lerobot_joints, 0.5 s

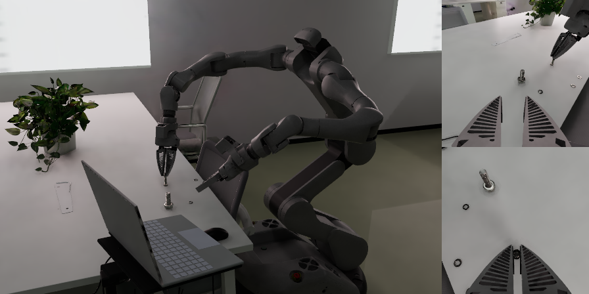R joints 37 -27 -96 -67 61 -58 31, 640 -64 64, 18 29 -94, 83 -55 -1, 13. L joints 46 74 3 -106 -52 40 -38, 578 277 143, 54 -53 -65, -70 -71 0, 46. Camera 1030 1682 829, -33 -88 -34, -94 35 0
{"right_j1.pos": 36.7, "right_j2.pos": -26.6, "right_j3.pos": -96.3, "right_j4.pos": -67.3, "right_j5.pos": 61.3, "right_j6.pos": -58.0, "right_j7.pos": 31.1, "right_grip.pos": 11, "left_j1.pos": 45.8, "left_j2.pos": 74.5, "left_j3.pos": 3.1, "left_j4.pos": -106.1, "left_j5.pos": -51.9, "left_j6.pos": 40.3, "left_j7.pos": -37.7, "left_grip.pos": 38}

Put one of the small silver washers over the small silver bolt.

{"right_j1.pos": 36.7, "right_j2.pos": -23.5, "right_j3.pos": -97.9, "right_j4.pos": -63.2, "right_j5.pos": 59.8, "right_j6.pos": -58.1, "right_j7.pos": 33.0, "right_grip.pos": 9, "left_j1.pos": 45.8, "left_j2.pos": 74.5, "left_j3.pos": 3.1, "left_j4.pos": -106.1, "left_j5.pos": -51.9, "left_j6.pos": 40.3, "left_j7.pos": -37.7, "left_grip.pos": 39}
